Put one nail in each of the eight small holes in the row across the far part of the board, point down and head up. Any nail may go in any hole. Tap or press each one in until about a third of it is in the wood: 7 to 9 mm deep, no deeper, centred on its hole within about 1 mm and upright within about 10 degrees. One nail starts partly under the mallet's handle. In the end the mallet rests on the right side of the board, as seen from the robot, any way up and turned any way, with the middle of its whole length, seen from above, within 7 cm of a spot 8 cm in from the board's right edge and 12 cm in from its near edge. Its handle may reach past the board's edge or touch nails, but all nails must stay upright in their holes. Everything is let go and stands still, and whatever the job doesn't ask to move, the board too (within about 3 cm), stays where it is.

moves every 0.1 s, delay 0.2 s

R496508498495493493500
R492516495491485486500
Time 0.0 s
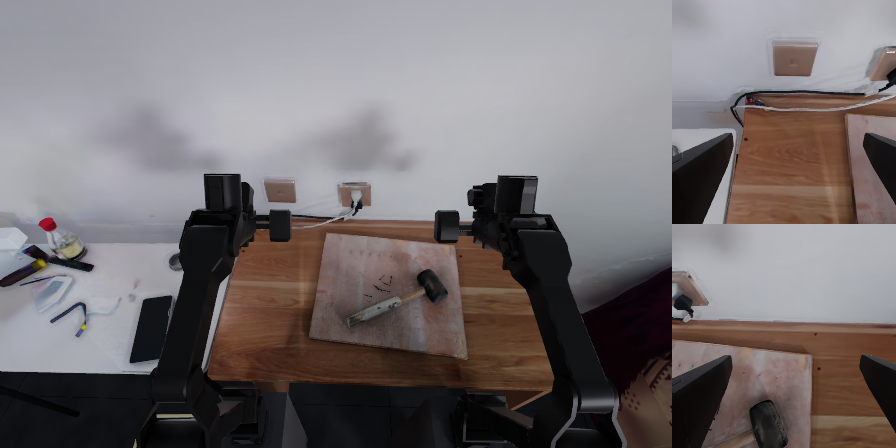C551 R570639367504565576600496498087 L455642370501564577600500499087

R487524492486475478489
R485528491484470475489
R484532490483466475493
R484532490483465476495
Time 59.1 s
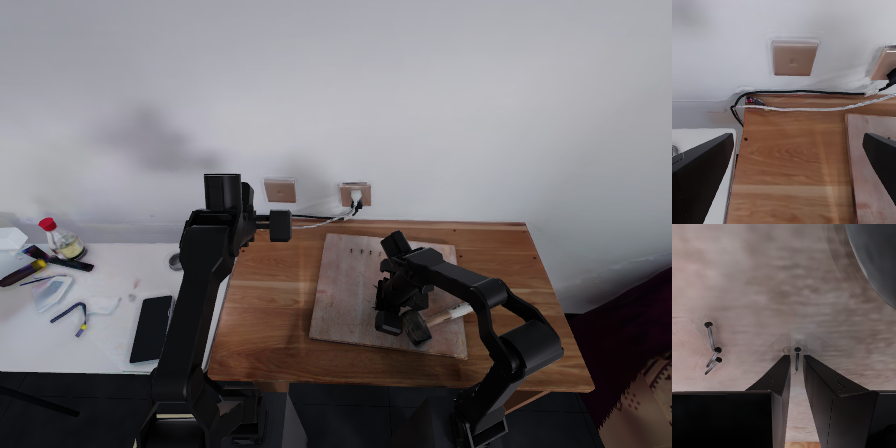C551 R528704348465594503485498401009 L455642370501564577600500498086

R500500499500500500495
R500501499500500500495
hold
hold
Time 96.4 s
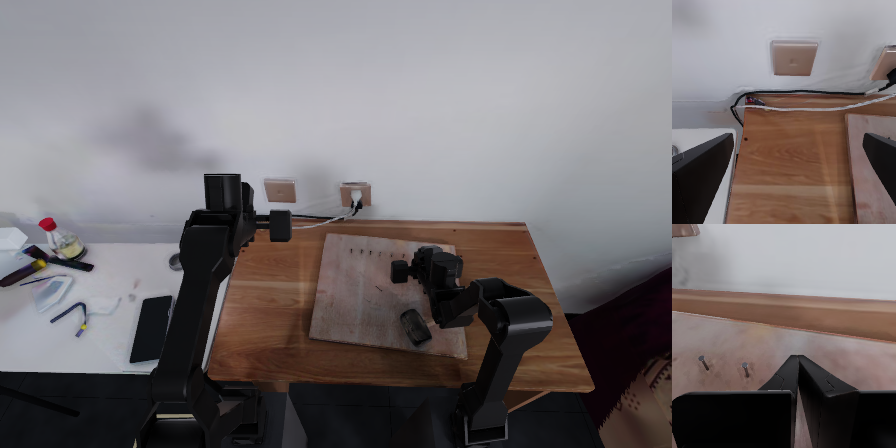C551 R557700385493540591600499508000 L455642370501564577600500498086

R501510495497500499500
R501509495497500500500
R500499500497499500500
R499489504496499500500
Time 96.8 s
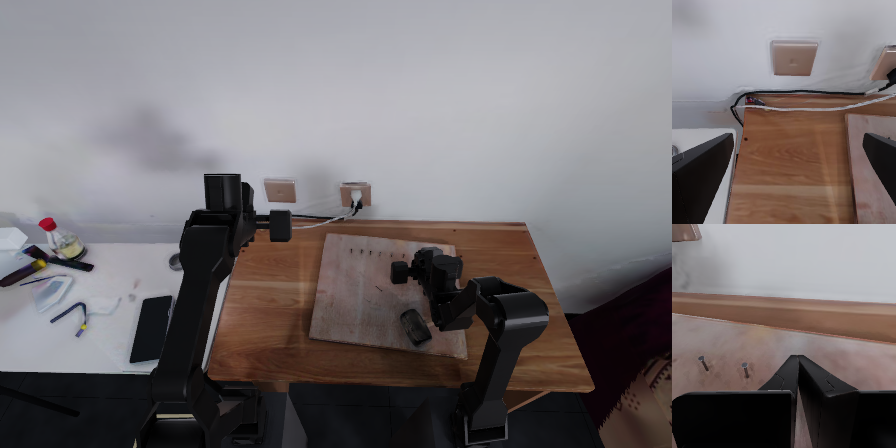C551 R557700385493538592600499508000 L455642370501564577600500498086

R499485504496500499500
R498480504
R501482488500500500514
R503487471500500500509
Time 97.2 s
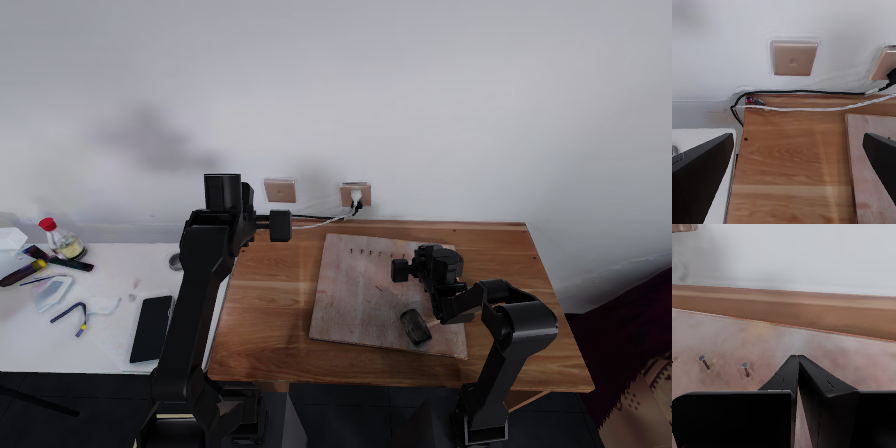C551 R557698385492545589600499509000 L455642370501564577600500498086

R504495469500500500508
R502497477500500500495
R501499489500500500508
R500499497
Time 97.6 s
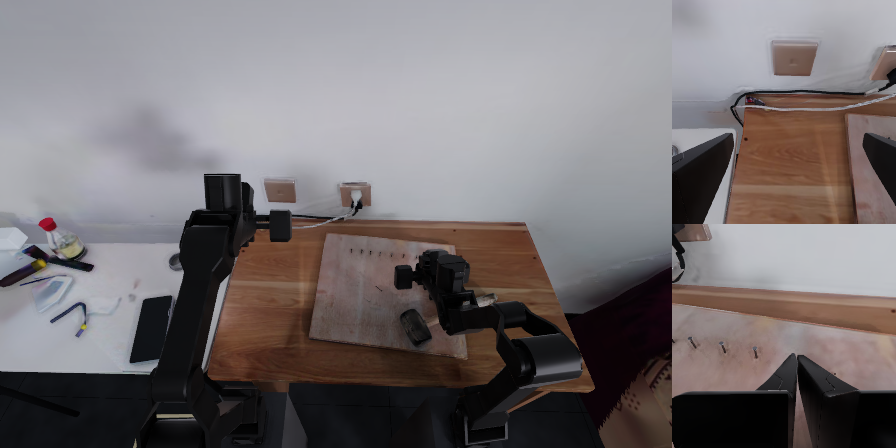C551 R558694376493545589600499509006 L455642370501564577600500498086

hold
hold
R497494499497502507500
R494490497494504514500
R488487495488510526500
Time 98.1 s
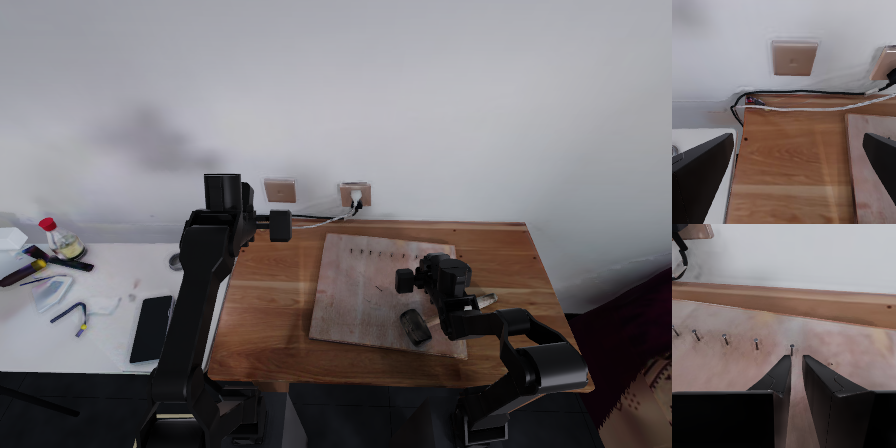C551 R558693375493546589600500508008 L455642370501564577600500498086

R484488492483514535500
R483488492480518538500
R483490491479519536500
R482491491479520534500
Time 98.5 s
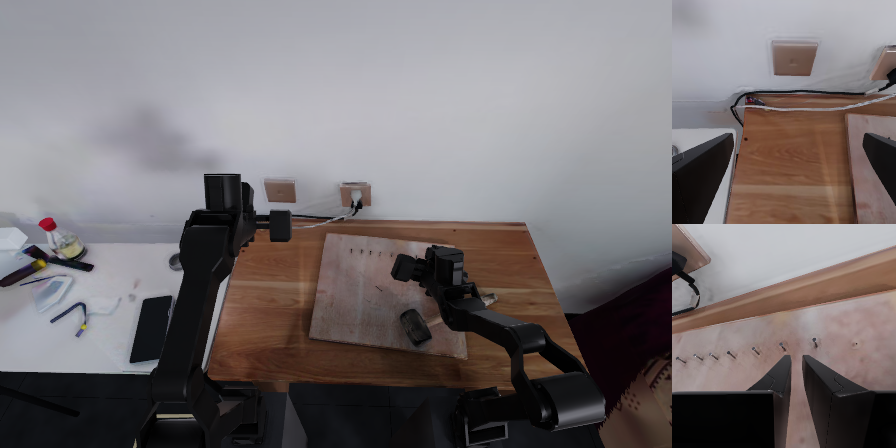C551 R554689373489555583595531493008 L455642370501564577600500498086

R483494491478522533500
R483496491478524532500
R482498491477525530500
R482502491476527528500
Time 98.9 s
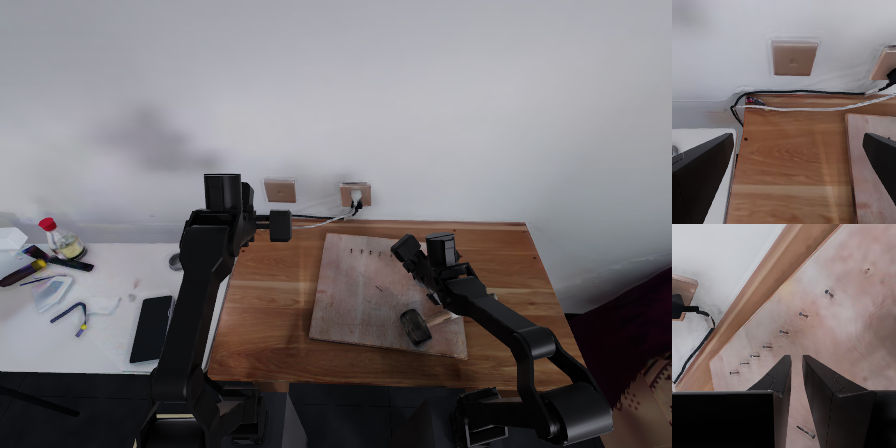C551 R548686370481571567558564449008 L455642370501564577600500498086

R482504491476528526500
R483507491476530524500
R483509491476531522500
R483512491476533519500
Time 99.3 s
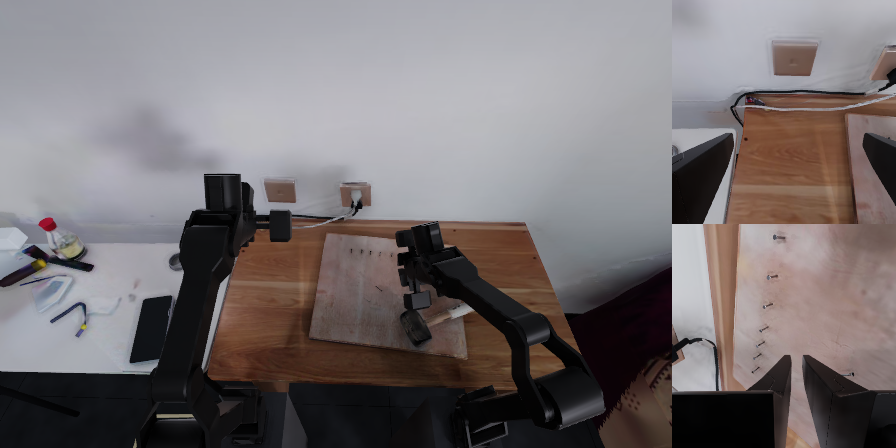C551 R542687367476581553513557419008 L455642370501564577600500498086

R482513491476533518500
R483515491477533515500
R485516492478532512500
R488515494484524508500
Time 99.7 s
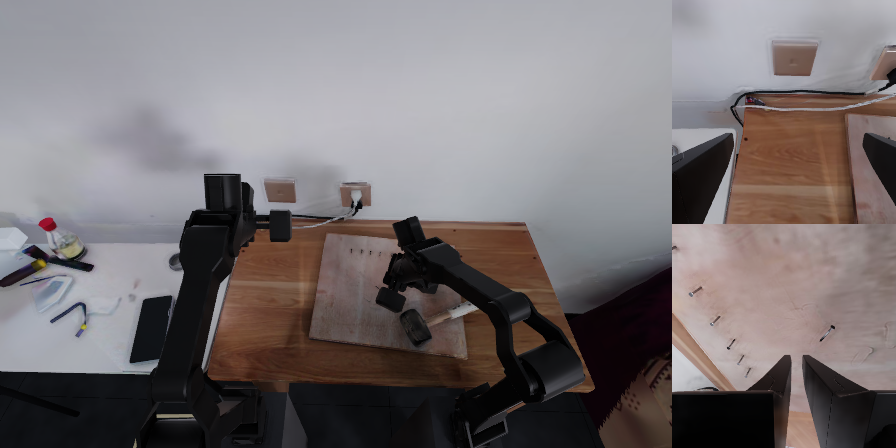C551 R535692363474590535455521413008 L455642370501564577600500498086

R492514495489516505500
R496509498495508502500
R498506500498503501500
R500503500
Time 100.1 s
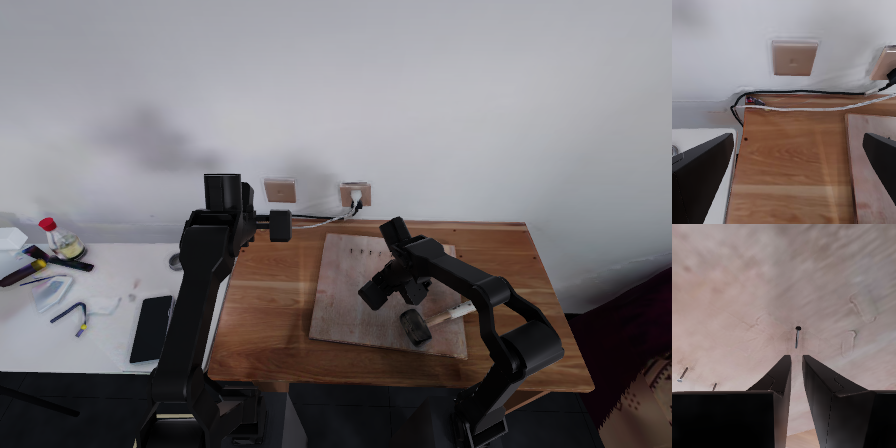C551 R531698360475593525430500428008 L455642370501564577600500498086

hold
hold
hold
hold
